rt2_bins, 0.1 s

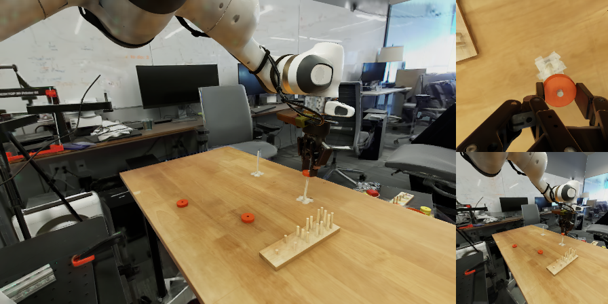R 745 53 100, -10 4 -99, 31 95 1, 36. Camera 212 -358 371, 49 82 -30, 84 -53 -6

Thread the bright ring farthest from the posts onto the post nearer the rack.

0 128 128 128 128 129 128 254
